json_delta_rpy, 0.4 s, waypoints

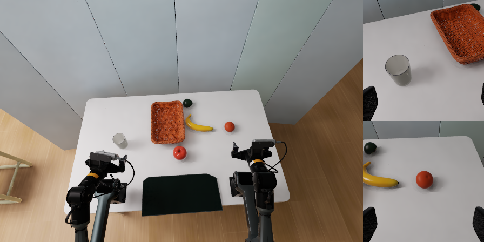R 134 -318 262, 82 -2 -58, -4 -100 -1, 100. L 115 271 265, 78 -21 -59, -25 -97 1, 100. Camera -190 -28 1098, 48 -1 -87, -5 -100 -2

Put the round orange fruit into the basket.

{"right": {"position": {"x": 134.6, "y": -8.1, "z": -88.9}, "rotation": {"roll": 0.8, "pitch": 28.1, "yaw": -1.3}}}
